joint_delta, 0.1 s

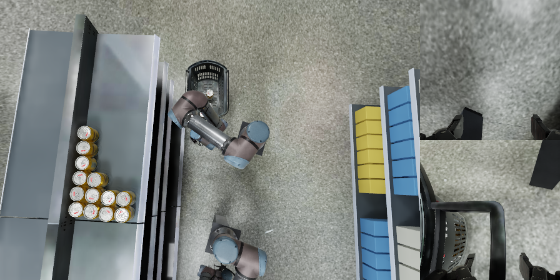R joints 69 17 102 -207 -107 -37, 305 -351 -851, -13 -26 -96, -30 93 -21, 60. L joints 176 20 88 -178 -104 149, -50 578 -914, 21 -37 -91, 87 50 0, 88. Camera 155 28 1300, 5 -15 -99, -96 -29 0

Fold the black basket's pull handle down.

R522430575506499523501
